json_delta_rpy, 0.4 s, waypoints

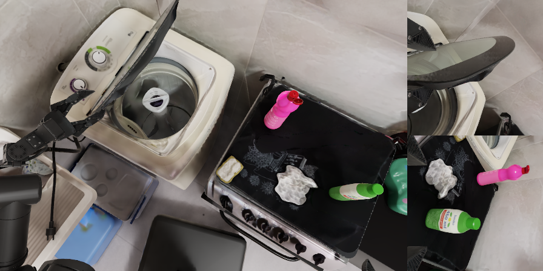R 268 -445 246, 77 29 -57, 36 -93 1, 108. L 444 411 235, 86 -31 -41, -50 -67 -55, 51. Camera 246 20 899, 27 8 -96, 28 -96 0

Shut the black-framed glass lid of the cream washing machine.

{"left": {"position": {"x": -3.5, "y": -20.7, "z": -13.0}, "rotation": {"roll": 5.3, "pitch": -0.5, "yaw": -2.0}, "grip": 0.46}}
